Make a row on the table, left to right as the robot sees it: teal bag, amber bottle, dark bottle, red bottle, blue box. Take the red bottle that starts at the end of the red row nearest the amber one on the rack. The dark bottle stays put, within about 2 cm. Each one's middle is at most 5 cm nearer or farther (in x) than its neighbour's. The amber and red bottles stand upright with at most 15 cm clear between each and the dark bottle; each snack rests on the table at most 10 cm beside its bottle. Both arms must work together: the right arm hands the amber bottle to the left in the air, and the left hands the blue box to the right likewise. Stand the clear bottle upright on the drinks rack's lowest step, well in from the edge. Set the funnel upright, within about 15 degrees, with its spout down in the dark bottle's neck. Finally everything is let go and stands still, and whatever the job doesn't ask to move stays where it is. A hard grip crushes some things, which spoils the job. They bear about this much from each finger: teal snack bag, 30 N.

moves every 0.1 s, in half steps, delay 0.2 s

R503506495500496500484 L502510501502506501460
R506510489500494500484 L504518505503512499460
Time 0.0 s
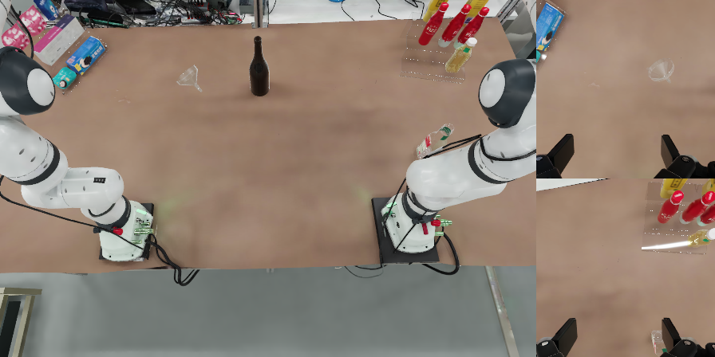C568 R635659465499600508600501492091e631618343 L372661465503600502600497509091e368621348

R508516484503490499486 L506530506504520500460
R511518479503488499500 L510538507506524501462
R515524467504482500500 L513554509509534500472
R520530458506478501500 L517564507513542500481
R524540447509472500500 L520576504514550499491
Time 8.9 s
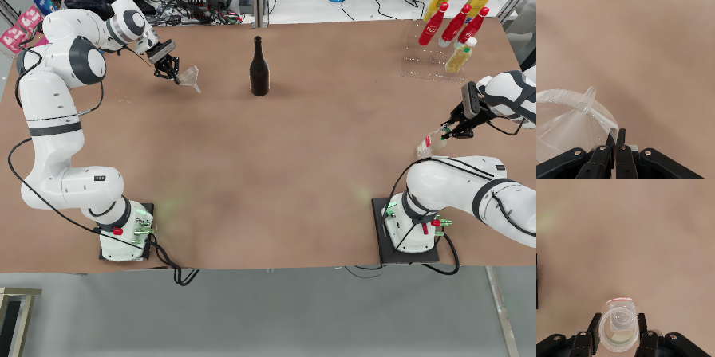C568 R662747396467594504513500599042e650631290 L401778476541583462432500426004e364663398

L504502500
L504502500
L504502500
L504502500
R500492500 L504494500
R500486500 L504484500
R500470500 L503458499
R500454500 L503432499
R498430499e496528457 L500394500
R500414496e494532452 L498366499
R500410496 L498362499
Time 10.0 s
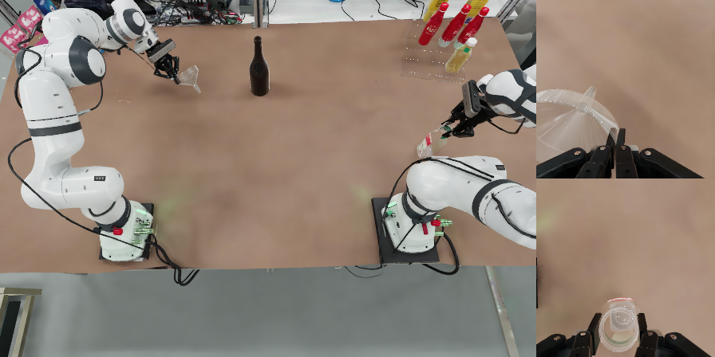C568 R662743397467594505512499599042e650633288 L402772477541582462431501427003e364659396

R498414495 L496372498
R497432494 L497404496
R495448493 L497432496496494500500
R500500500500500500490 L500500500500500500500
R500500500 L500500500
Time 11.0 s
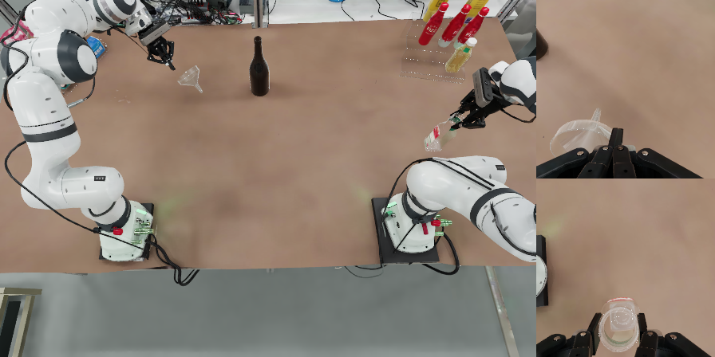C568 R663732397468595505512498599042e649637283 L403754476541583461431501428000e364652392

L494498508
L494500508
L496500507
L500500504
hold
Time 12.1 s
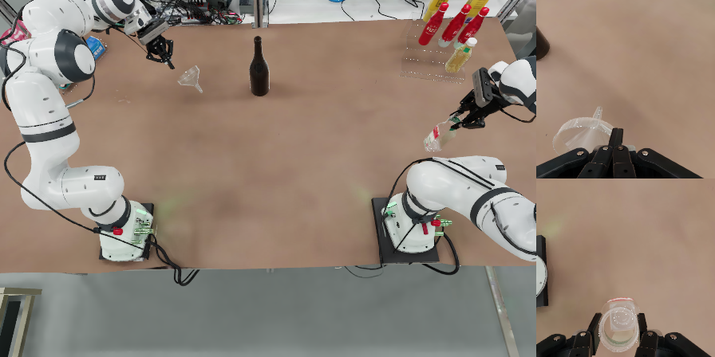C568 R662732397468595505512499599042e649636283 L402754477541583462431501428000e364652392

hold
hold
hold
hold
hold
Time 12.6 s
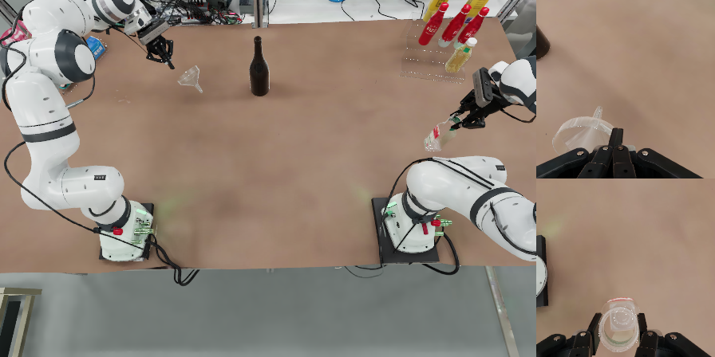C568 R663732397468595505512499599042e649636283 L402754477541583462431501428000e364652392

R501498507500504500490 L500500500500500500540
R503498515500508500490 L499502502500500500540
R505498534500516500490 L499502502500500500538
R507498551498526499490 L497504501500500500528
R509496573497536501490 L496506503500500500519
R510496589496542500490 L496506503500500500510
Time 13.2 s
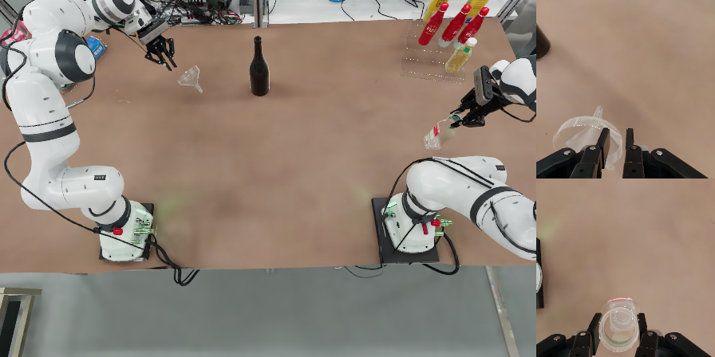C568 R663732401468594509518497598042e649634286 L402754477541583462431501428030e364653392

R508498574494534499490 L495506504
R508498579494536499490 L495506504
R509498586493542501490 L493508505
R507496576495538502490 L493506505
R509496582496540500490 L492508507
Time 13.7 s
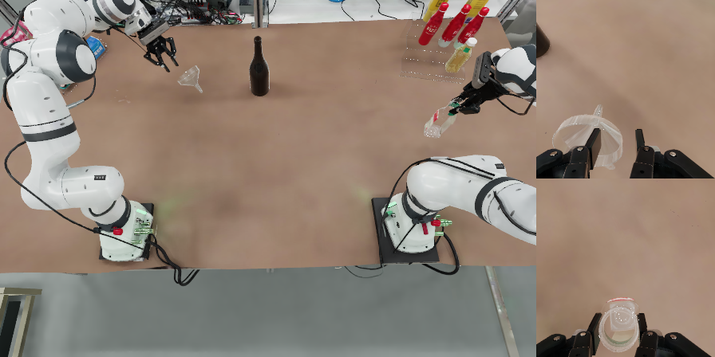C568 R665731415470594517540497592042e650628296 L402755477541583462431501428040e363653393

R510496589496542500490 L490510506500502500500
R507496576496538500490 L490510506
R506498582495540502490 L490510506
R508498588495542502490 L489512508
R508496579496538500490 L488510505
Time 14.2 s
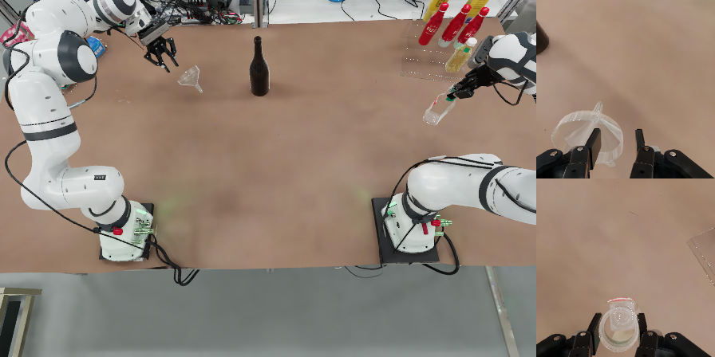C568 R668730431475594523563497578042e650623309 L401757479540583462431501428040e363655394

R510496584496540500490 L487510507
R509496591496544500490 L486512506498502499500
R508496579496538500490 L486510506
R510498584496540500490 L486512506
R510498591496544500490 L486512504496504498500
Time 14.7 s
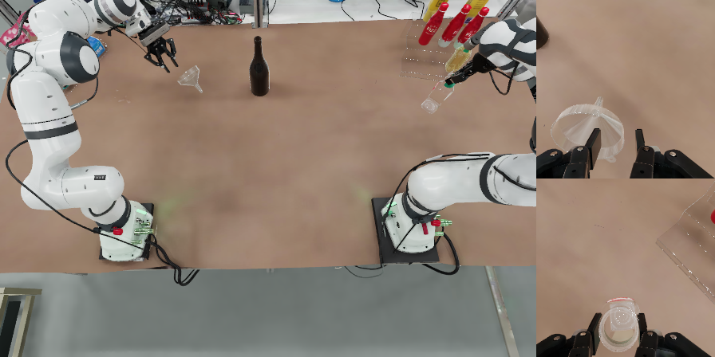C568 R670729445480594528579498561042e647620322 L400760480540583462431501428040e363658395

R510496580497538501490 L487508502
R512498585497540501490 L486508501496506498500
R513498591497544501490 L487506500496506498500
R512496581497540501490 L488504498496506498500
R511498587498542499490 L488504498495506497500
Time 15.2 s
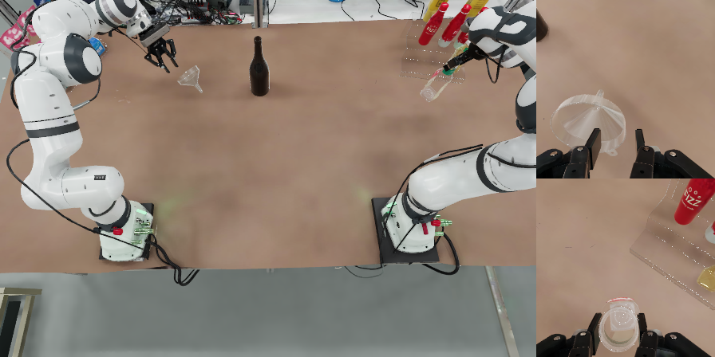C568 R671728458486594532591499542042e643618335 L399762482540584462431500428040e363660397

R512498592498544499490 L487504495495506497500
R512498581498540499490 L487502495496506495500
R515500587498542499490 L487502495497506496500
R518500593498544499490 L487502495497506496500
R517500584500540500490 L488500493497506496500
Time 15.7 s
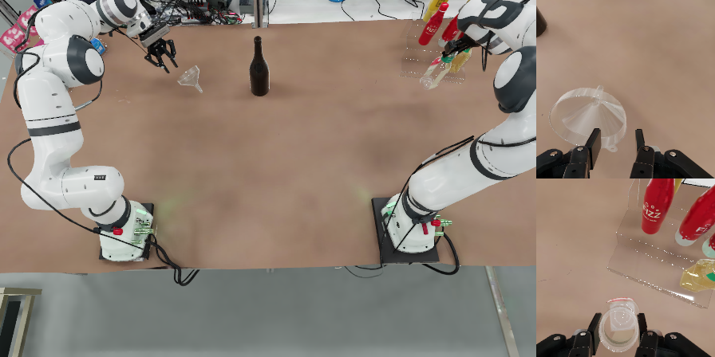C568 R674729474494594534598500517042e638620350 L398764484540584462431500428040e363663398

R517502584500538500490 L488498493497506496500
R517502579500538500490 L489498492496506495500
R516500572500536500490 L489498492496506495500
R513498561500528500490 L489496492496506495500
R510496553500524500490 L489496490497506496500
